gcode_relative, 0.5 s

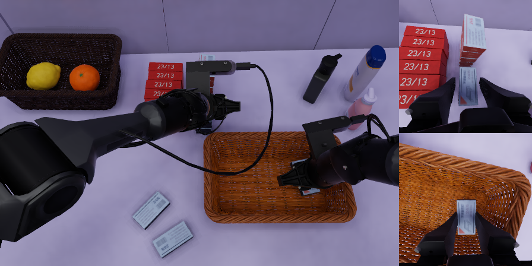R 269 -248 45, 24 5 -97, 21 -98 0, 35. L 435 -33 62, 55 -9 -83, -4 -100 8, 53. Camera 32 -19 685, 47 -1 -88, -1 -100 0

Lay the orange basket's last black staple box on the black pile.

T1 G91 G1 X2.5 Y4.7 Z20.3 A0.0 B0.5 C-3.0 S33.1
T2 G91 G1 X-40.4 Y21.8 Z36.7 A-0.8 B2.3 C-7.4 S53.7
